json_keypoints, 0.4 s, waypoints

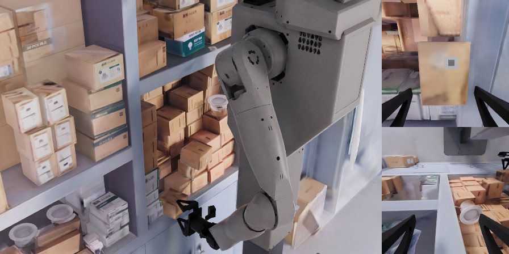R 238 -273 501, 0 4 -100, 3 100 4, 90. L 268 192 34, 100 -9 0, 0 0 -100, 89. Camera -806 1328 1284, 58 -65 -49, -75 -67 0
{"right": {"points": [238.2, -277.9, 621.3, 236.8, -327.5, 499.0, 240.0, -218.2, 503.7]}, "left": {"points": [148.5, 203.6, 33.3, 268.1, 192.4, -20.7, 267.8, 192.2, 87.9]}}

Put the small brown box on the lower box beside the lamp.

{"right": {"points": [238.2, -278.0, 621.3, 236.9, -327.5, 499.1, 240.0, -218.3, 503.7]}, "left": {"points": [153.8, 203.5, 33.8, 273.4, 192.4, -20.8, 273.1, 192.1, 88.9]}}
